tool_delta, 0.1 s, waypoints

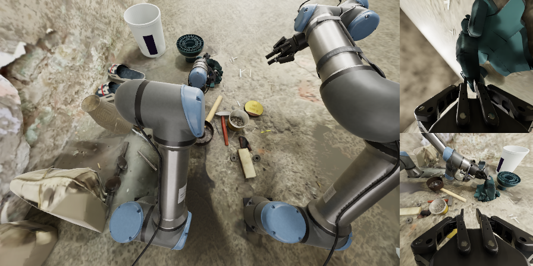R 333 504 605, -75 66 -5, -7 0 100, 33. L 11 622 738, 8 45 89, -62 72 -30, 18. Camera 769, 0 92 40, 100 0 0

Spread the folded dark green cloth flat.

R500500500501500500500 L495522505500504488482
